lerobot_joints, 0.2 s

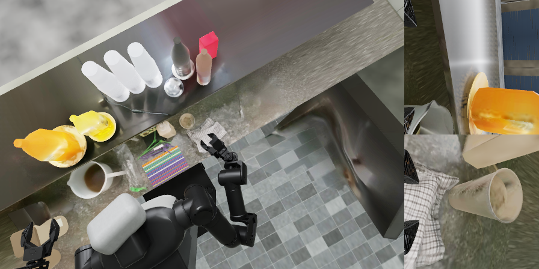R joints 52 -6 -45 -146 -12 43 45, 236 -400 102, 70 17 -70, 23 -97 -1, 45. L joints 26 7 77 -143 24 49 -76, 274 447 315, 90 -35 -26, -36 -93 0, 92. Camera 146 -326 1254, 10 -6 -99, -50 -86 0
{"right_j1.pos": 52.1, "right_j2.pos": -6.5, "right_j3.pos": -45.0, "right_j4.pos": -145.7, "right_j5.pos": -12.1, "right_j6.pos": 43.3, "right_j7.pos": 45.4, "right_grip.pos": 49, "left_j1.pos": 26.1, "left_j2.pos": 6.9, "left_j3.pos": 76.9, "left_j4.pos": -143.0, "left_j5.pos": 24.2, "left_j6.pos": 48.5, "left_j7.pos": -76.2, "left_grip.pos": 100}

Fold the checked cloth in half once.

{"right_j1.pos": 52.8, "right_j2.pos": -5.4, "right_j3.pos": -41.9, "right_j4.pos": -147.3, "right_j5.pos": -10.6, "right_j6.pos": 44.8, "right_j7.pos": 42.9, "right_grip.pos": 43, "left_j1.pos": 26.1, "left_j2.pos": 6.9, "left_j3.pos": 76.9, "left_j4.pos": -143.0, "left_j5.pos": 24.2, "left_j6.pos": 48.5, "left_j7.pos": -76.2, "left_grip.pos": 100}
